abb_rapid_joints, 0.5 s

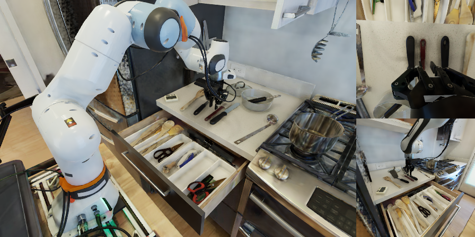R joints 2 41 7 -92 -5 134 4, 689 88 57, 0 1 -100, -9 100 1, 32. Camera -34 -491 652, 51 62 -60, 76 -65 -3
MoveAbsJ [1.6,41.2,6.5,-92.1,-4.6,134.4,3.7], vmax, fine, tool0;
g_MoveTo 32.2;

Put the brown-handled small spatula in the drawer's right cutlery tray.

MoveAbsJ [1.0,40.5,6.9,-92.7,-5.8,133.8,3.1], vmax, fine, tool0;
g_MoveTo 32.1;
